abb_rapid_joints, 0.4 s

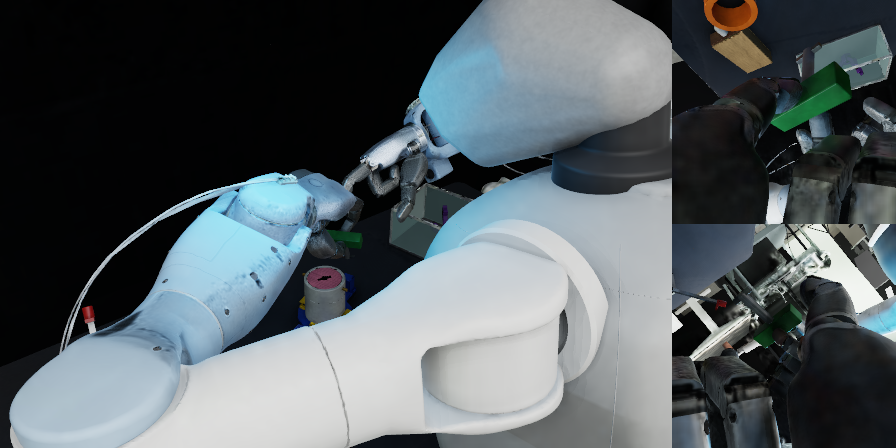R joints 76 -55 18 101 -79 30 19, 378 -46 277, -44 60 -67, -83 -56 5, 70, tips -63 -52 201, -61 -133 201, -27 -76 98, -7 -80 92, 11 -87 83. L joints 90 -71 2 128 -118 3 12, 351 47 287, 22 -41 -89, 51 -72 46, 12, tips -44 85 193, -44 107 194, -22 76 100, -3 78 94, 16 85 83. Camera -194 547 797, 63 -56 -55, -66 -75 0
T_ROB_R: MoveAbsJ [76.1,-54.7,18.3,101.2,-79.2,29.5,19.1], vmax, fine, tool0;
T_ROB_R: g_MoveTo 69.8;
T_ROB_R: Set_thumb [-62.8,-52.0,200.6];
T_ROB_R: Set_index [-61.0,-133.2,201.5];
T_ROB_R: Set_middle [-27.3,-75.6,98.0];
T_ROB_R: Set_ring [-7.1,-79.9,92.4];
T_ROB_R: Set_little [10.7,-87.2,83.2];
T_ROB_L: MoveAbsJ [90.4,-70.8,2.1,127.8,-117.6,3.0,12.5], vmax, fine, tool0;
T_ROB_L: g_MoveTo 12.5;
T_ROB_L: Set_thumb [-43.9,85.3,193.0];
T_ROB_L: Set_index [-44.1,107.4,193.6];
T_ROB_L: Set_middle [-22.1,75.8,99.6];
T_ROB_L: Set_ring [-2.7,77.7,94.4];
T_ROB_L: Set_little [15.8,84.6,83.3];

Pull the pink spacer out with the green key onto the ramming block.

T_ROB_R: MoveAbsJ [77.1,-53.2,13.4,101.3,-78.0,21.7,13.5], vmax, fine, tool0;
T_ROB_R: g_MoveTo 72.8;
T_ROB_R: Set_thumb [-62.6,-52.6,200.6];
T_ROB_R: Set_index [-60.7,-132.6,201.5];
T_ROB_R: Set_little [10.6,-87.3,83.2];
T_ROB_L: g_MoveTo 0.0;
T_ROB_L: Set_little [15.7,84.7,83.2];
